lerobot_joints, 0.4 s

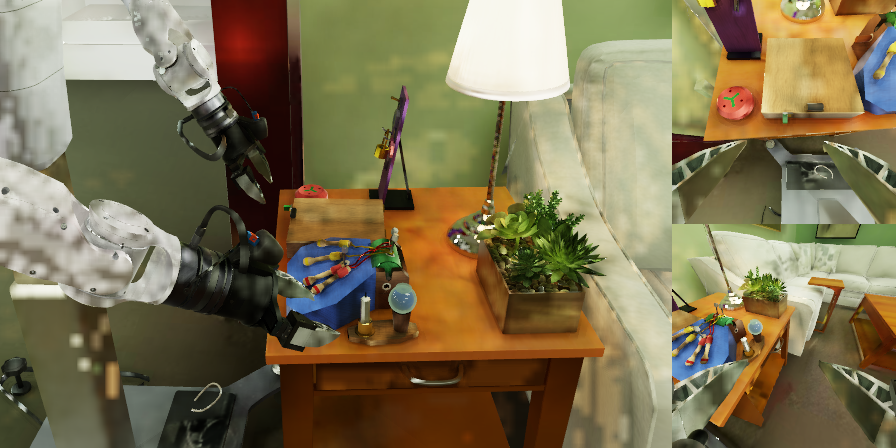R joints -64 -12 20 -97 67 -8 -2, 479 -281 152, 77 36 -53, 42 -91 0, 99. L joints 76 -18 -26 -121 -90 12 47, 338 252 85, 50 -1 -86, -1 -100 0, 99. Camera 527 -976 681, -2 87 -49, 100 3 0
{"right_j1.pos": -64.2, "right_j2.pos": -12.4, "right_j3.pos": 19.7, "right_j4.pos": -97.5, "right_j5.pos": 66.7, "right_j6.pos": -8.3, "right_j7.pos": -1.6, "right_grip.pos": 91, "left_j1.pos": 76.5, "left_j2.pos": -18.2, "left_j3.pos": -25.9, "left_j4.pos": -120.9, "left_j5.pos": -90.0, "left_j6.pos": 12.2, "left_j7.pos": 47.0, "left_grip.pos": 91}

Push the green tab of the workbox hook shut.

{"done": true}
